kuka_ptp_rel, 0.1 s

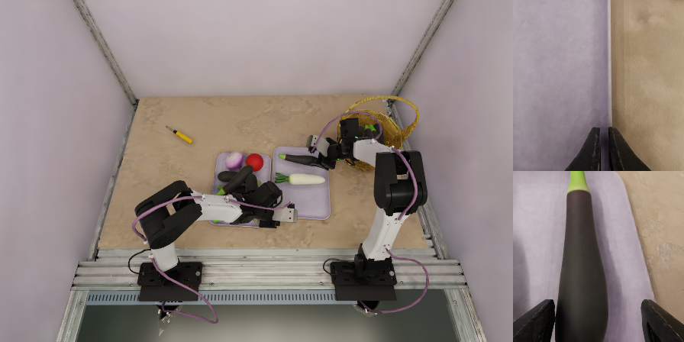R joints 4 110 66 -20 -33 -67, 419 -187 51, 34 57 -75, 94 -27 21, 61. L joints -59 103 47 2 10 38, 193 -58 21, 16 -59 -79, -96 7 -26, 9. Camera -158 18 954, 49 1 -87, 0 -100 -1

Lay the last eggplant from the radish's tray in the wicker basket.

R: PTP_REL {A1 0.02, A2 0.30, A3 0.17, A4 -0.50, A5 -0.01, A6 -0.13}
R: GRIP(62.0)
L: GRIP(3.5)
